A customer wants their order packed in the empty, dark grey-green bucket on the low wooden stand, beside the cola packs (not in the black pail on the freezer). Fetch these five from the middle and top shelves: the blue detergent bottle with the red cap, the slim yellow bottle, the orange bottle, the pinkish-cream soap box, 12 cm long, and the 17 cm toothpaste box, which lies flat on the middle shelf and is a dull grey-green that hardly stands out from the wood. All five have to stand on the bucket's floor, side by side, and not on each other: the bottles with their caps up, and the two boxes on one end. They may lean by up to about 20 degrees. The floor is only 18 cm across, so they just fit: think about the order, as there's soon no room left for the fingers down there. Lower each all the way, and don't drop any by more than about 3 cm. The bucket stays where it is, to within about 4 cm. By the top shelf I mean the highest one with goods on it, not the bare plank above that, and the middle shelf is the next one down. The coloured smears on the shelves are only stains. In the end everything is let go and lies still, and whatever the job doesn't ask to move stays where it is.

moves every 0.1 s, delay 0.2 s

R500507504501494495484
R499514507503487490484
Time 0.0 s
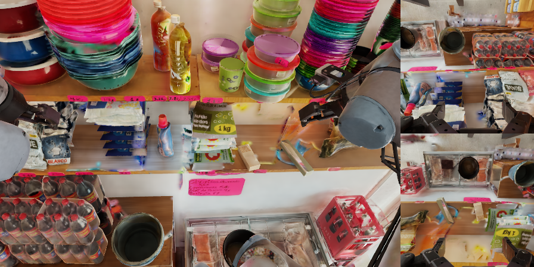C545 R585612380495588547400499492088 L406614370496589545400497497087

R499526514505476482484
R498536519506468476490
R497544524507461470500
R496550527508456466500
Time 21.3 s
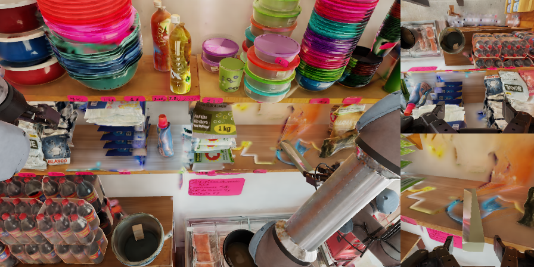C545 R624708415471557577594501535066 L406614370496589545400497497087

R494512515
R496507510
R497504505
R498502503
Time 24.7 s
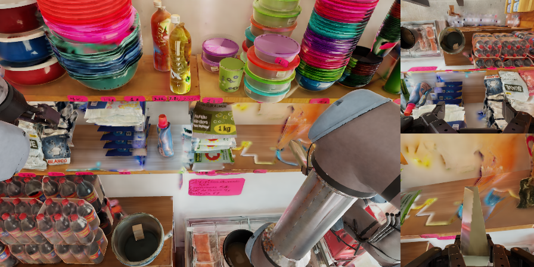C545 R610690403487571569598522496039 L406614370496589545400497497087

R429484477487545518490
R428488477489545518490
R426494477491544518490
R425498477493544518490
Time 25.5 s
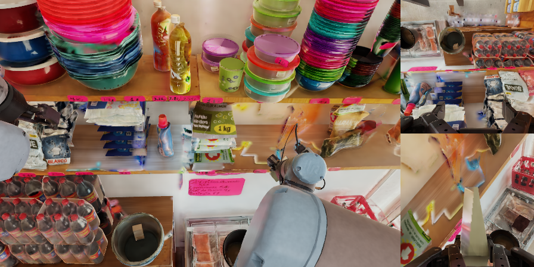C545 R575685391508584554558540429039 L406614370496589545400497497087

R417532493500541521490
R414539497501541522490
R411546501502541523490
R408552505502541524490
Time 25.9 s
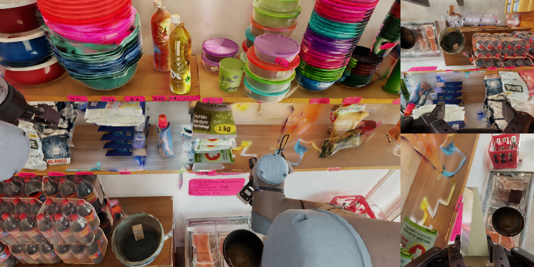C545 R556692387511587548523545414039 L406614370496589545400497497087

R406557508503542524490
R404561510503542524490
R403564511504542524490
R403567512504541524490
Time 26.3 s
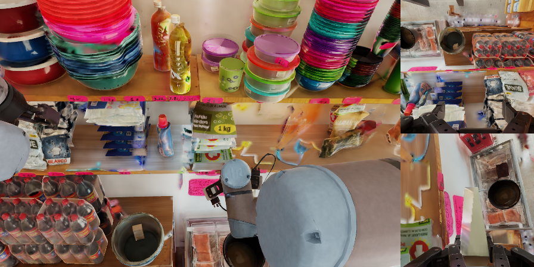C545 R534704388510588546483547413039 L406614370496589545400497497087

R404568513505541524490
R405570513506541524490
R405571514507541524490
R406572514507541524490
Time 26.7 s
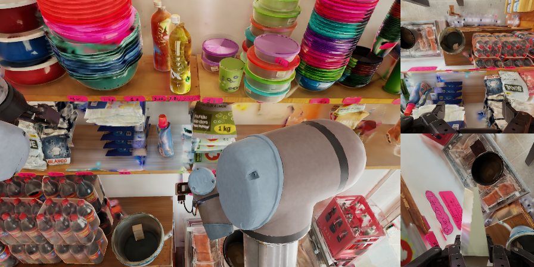C545 R511720391508589545445542427039 L406614370496589545400497497087

R407573514508541523490
R408574514508541523490
R410575514509542523490
R411577515510542523490
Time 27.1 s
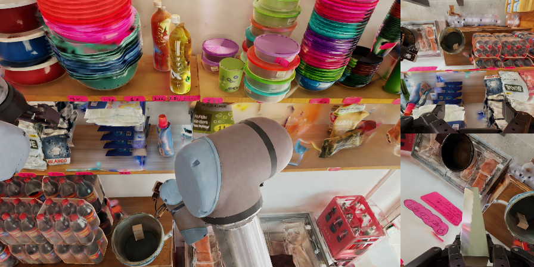C545 R488737394506588547417531453039 L406614370496589545400497497087

R416577515510541522490
R420577515511540521490
R433571513510535518490
R445564512509530515490
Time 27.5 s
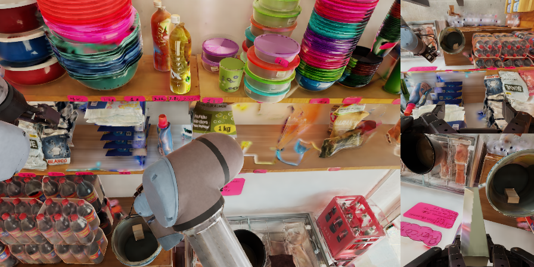C545 R468755397507585551402516487039 L406614370496589545400497497087

R459554510508524512490
R470545508506519509490
R481532505504512506490
R489520503503508503490
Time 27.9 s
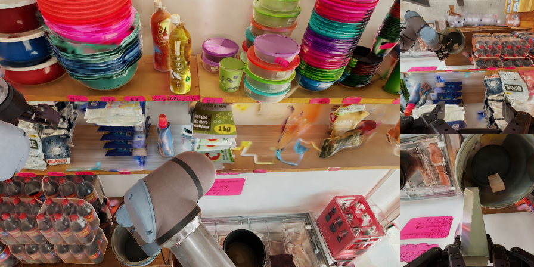C545 R455770400510583555401503512039 L406614370496589545400497497087

R494512501502504501490
R497506500
R498503500
R499502499
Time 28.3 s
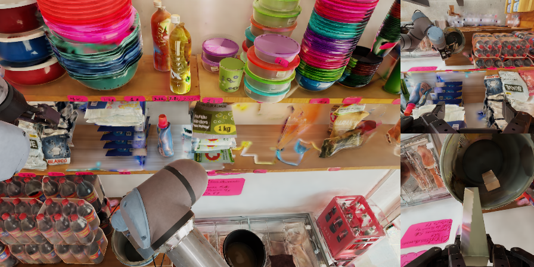C545 R452774401511582556402500518039 L406614370496589545400497497087

hold
hold
hold
hold
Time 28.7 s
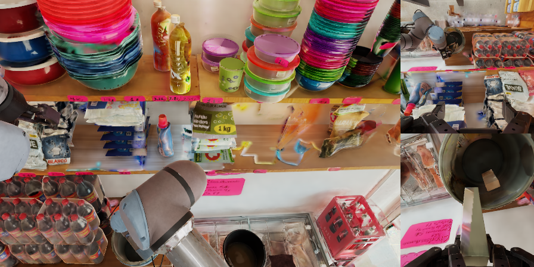C545 R452775401511582557402500519039 L406614370496589545400497497087

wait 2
R499514502
R498528503
R496550505
R494566507
R493577509
R492583510
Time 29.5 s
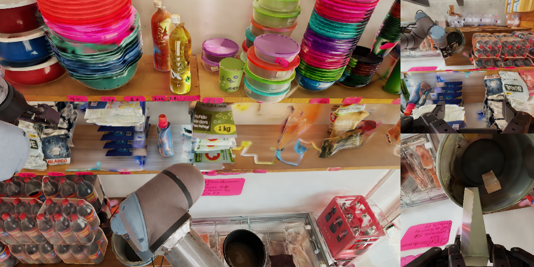C545 R451783401511582557402501519039 L406614370496589545400497497087

R493580510
R493575509
R495566508
R495558507
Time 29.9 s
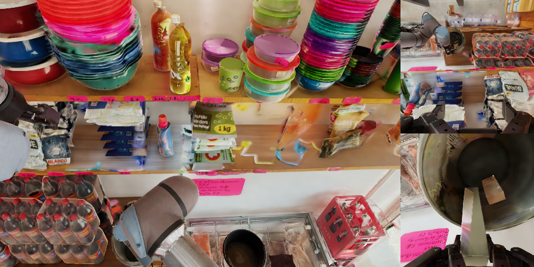C545 R449802403511582557402501519039 L406614370496589545400497497087

R497548506
R497541506
R498534505
R498529504
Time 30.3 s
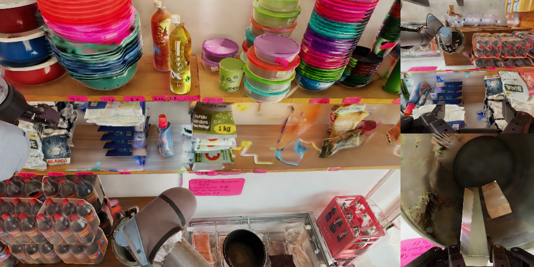C545 R448815405511582557402500519039 L406614370496589545400497497087

R499524504
R499521503
R500515503
R500510502
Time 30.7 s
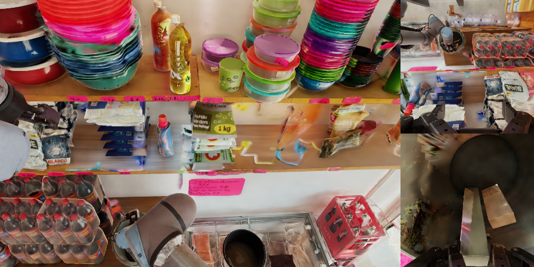C545 R447822405511582557402500519039 L406614370496589545400497497087

R500505501
R500503501
hold
hold
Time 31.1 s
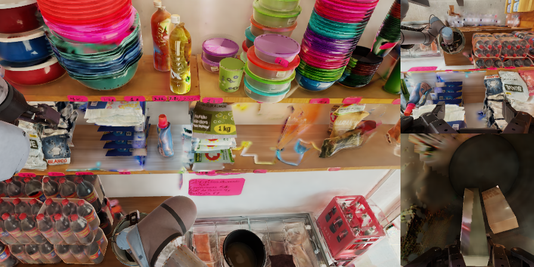C545 R447824406511582557402500519039 L406614370496589545400497497087

hold
hold
hold
R500499500500500500514
R500498500500500500511
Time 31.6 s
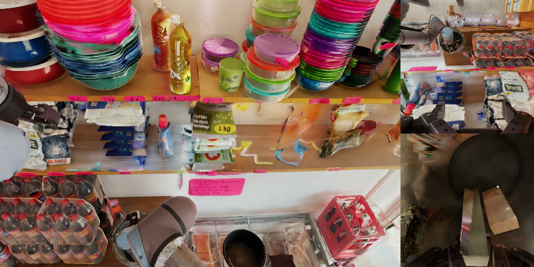C545 R447825406511582557402501519039 L406614370496589545400497497087

R500498500500500500511
R500498500500500500511
R499498501500500501510
hold
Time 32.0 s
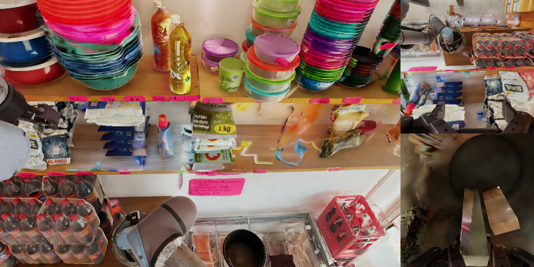C545 R447825406511582557402501519051 L406614370496589545400497497087

hold
hold
hold
hold
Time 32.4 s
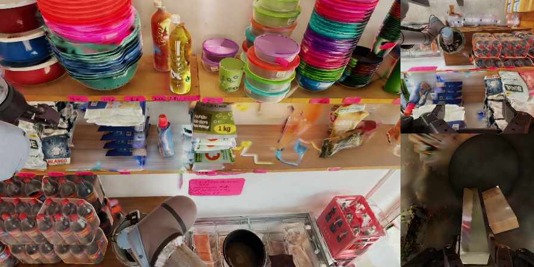C545 R447824406511582557402500519050 L406614370496589545400497497087

hold
R500486495500500499510 L500500500500500500472
R499471490500500499510 L500500500500500500472
R496447481500500499510 L500500500500500500472
R492427473501500500510
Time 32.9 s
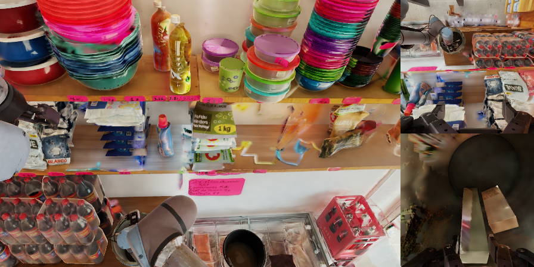C545 R447823406511582556402500519050 L406614370496589545400497497087

R492410470 L500500500500500500485
R493399468501499500500
R497391472502499499500
R501387476503498499500
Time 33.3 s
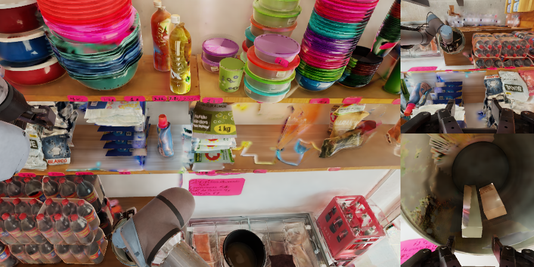C545 R446805400511582557402500519060 L406614370496589545400497497059

R507385482503498499500
R511384487504497499500
R515384492505497499500
R517384495505496498500
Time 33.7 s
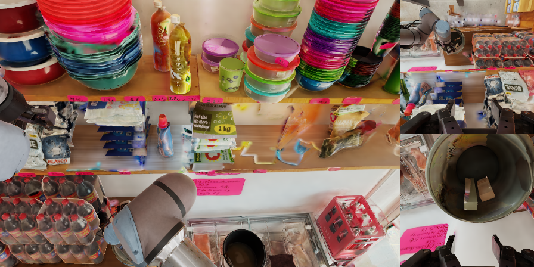C545 R446778395510580559402500518060 L406614370496589545400497497059

R520384498506496498500
R522384501506496498500
R524384503507496498500
R525384505507496499500
